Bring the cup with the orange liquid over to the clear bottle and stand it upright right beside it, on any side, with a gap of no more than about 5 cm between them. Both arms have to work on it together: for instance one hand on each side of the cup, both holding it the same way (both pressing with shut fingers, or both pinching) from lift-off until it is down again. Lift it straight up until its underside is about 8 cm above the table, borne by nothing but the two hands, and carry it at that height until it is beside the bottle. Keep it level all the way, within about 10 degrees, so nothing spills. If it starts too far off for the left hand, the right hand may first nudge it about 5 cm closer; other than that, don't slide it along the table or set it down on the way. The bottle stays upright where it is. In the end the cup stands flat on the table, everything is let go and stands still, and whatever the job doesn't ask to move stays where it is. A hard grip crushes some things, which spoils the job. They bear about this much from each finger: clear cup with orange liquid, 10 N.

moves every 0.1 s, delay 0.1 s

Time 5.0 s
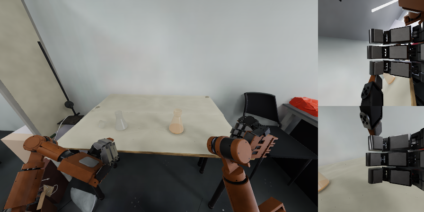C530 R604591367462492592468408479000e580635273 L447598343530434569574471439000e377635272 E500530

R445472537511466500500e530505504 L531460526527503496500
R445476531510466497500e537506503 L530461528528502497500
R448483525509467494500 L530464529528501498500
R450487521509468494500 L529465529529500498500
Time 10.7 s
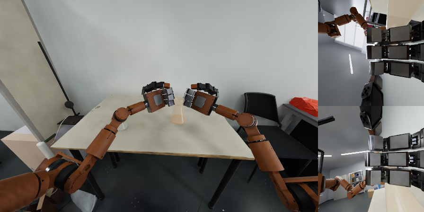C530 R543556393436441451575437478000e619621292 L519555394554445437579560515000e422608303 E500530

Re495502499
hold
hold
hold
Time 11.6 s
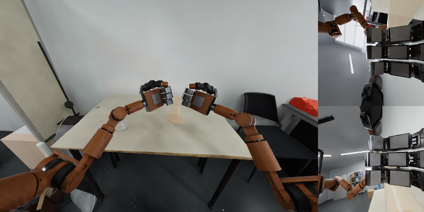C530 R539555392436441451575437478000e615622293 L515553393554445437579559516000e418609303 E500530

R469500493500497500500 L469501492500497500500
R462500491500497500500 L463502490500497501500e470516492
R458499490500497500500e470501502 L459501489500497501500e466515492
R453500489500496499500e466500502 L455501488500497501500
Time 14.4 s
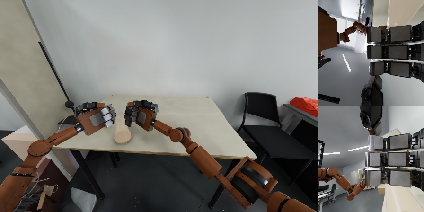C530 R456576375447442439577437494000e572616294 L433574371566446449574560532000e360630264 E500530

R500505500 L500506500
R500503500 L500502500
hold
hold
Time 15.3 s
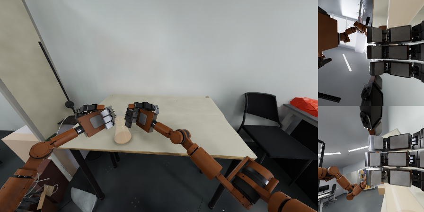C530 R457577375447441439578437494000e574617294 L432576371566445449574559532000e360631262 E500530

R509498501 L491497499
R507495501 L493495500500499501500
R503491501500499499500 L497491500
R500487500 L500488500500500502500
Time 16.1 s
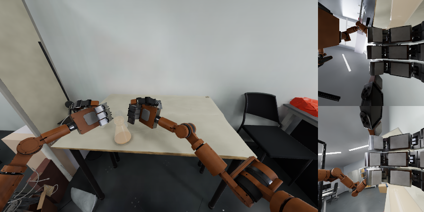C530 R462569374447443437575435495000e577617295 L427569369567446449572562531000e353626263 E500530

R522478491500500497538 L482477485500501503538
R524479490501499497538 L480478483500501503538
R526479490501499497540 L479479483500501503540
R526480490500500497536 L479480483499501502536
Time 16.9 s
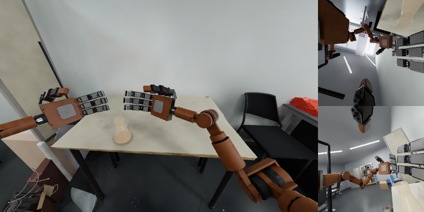C530 R480553367444447436571430496111e587617298 L411552357570451448569566529111e338615259 E500530

R505497498 L497498497
hold
hold
hold
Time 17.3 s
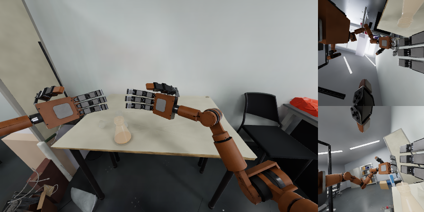C530 R482551366444447436571430496114e586618297 L410550356570451448568567529115e337614258 E500530

hold
hold
hold
hold
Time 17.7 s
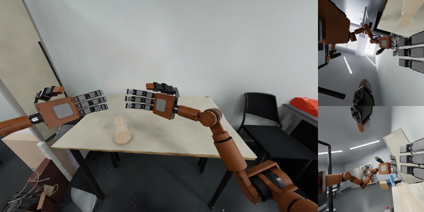C530 R482551366444447436571430496114e586618297 L410550356570451448568567529115e337614258 E500530

hold
hold
hold
hold
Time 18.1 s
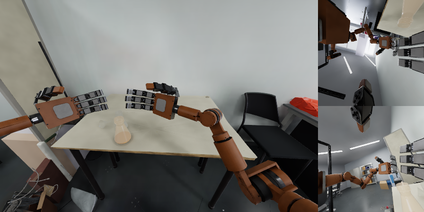C530 R482551366444447436571430496114e586618297 L410550356570451448568567529115e337614258 E500530

hold
hold
hold
hold
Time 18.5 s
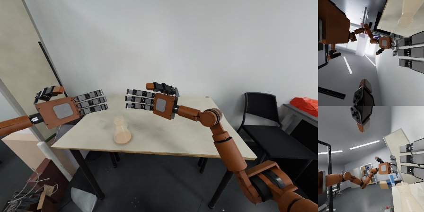C530 R482551366444447436571430496114e586618297 L410550356570451448568567529115e337614258 E500530

done
